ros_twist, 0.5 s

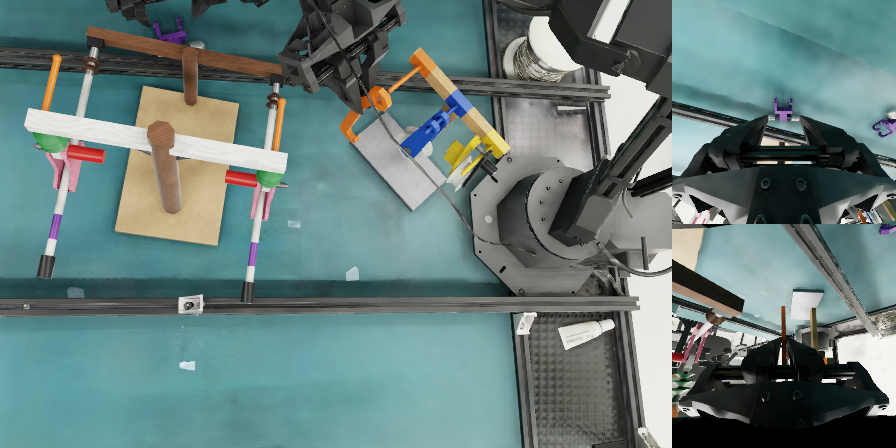R 120 -179 137, -50 -39 -77, 67 -74 -7, 7. L 254 39 61, 5 3 -100, 32 -95 -2, 54. Camera -171 -3 758, 22 -22 -95, -3 -97 22

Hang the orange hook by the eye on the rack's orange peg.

right_twist: {linear: {x: 0.014, y: -0.016, z: -0.001}, angular: {x: -0.02, y: 0.02, z: 0.00}}
right_gripper: {position: 0.000}
left_twist: {linear: {x: 0.000, y: 0.000, z: 0.000}, angular: {x: 0.00, y: 0.00, z: 0.00}}
left_gripper: {position: 0.055}
